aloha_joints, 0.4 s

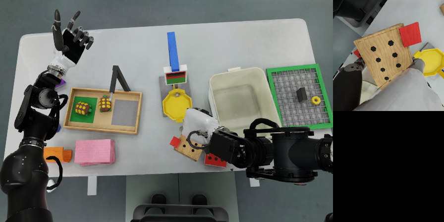R joints 122 -21 -42 117 -88 0 -19, 320 -67 105, 8 -7 -99, 73 68 1, 79, tips 51 72 228, 59 173 218, 11 109 168, -6 123 161, -22 138 155. L joints -51 20 -50 -27 -4 -26 2, 639 285 235, 62 -51 60, 63 -14 -77, 94, tips -70 60 227, -75 178 213, -16 105 170, 1 120 164, 17 134 159. Camera 160 -10 869, 29 5 -96, 1 -100 -5
[-0.893, 0.341, -0.868, -0.464, -0.062, -0.456, 0.041, 1.00, -0.070, 0.060, 0.227, -0.075, 0.178, 0.213, -0.016, 0.105, 0.170, 0.001, 0.120, 0.164, 0.017, 0.134, 0.159, 2.128, -0.367, -0.741, 2.048, -1.529, 0.007, -0.334, 0.83, 0.051, 0.072, 0.228, 0.059, 0.173, 0.218, 0.011, 0.109, 0.168, -0.006, 0.123, 0.161, -0.022, 0.138, 0.155]

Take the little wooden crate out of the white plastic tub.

[-0.893, 0.341, -0.868, -0.464, -0.062, -0.456, 0.041, 1.00, -0.070, 0.060, 0.227, -0.075, 0.178, 0.213, -0.016, 0.105, 0.170, 0.001, 0.120, 0.164, 0.017, 0.134, 0.159, 2.048, -0.302, -0.757, 1.995, -1.585, -0.025, -0.350, 0.65, 0.051, 0.071, 0.228, 0.059, 0.173, 0.218, 0.011, 0.109, 0.168, -0.006, 0.123, 0.161, -0.022, 0.138, 0.155]
